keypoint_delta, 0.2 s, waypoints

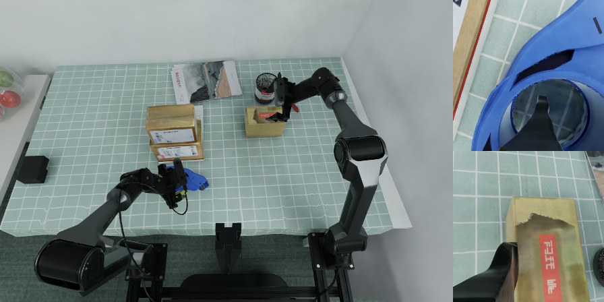R 154 745 567, -62 77 19, 2 -23 97, 99. L -155 842 293, 34 91 23, 34 11 -93, 63. Camera 891, 1 89 46, 100 -1 0

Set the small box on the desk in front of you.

R506514502500496491498507493 L500500500502501495499500504
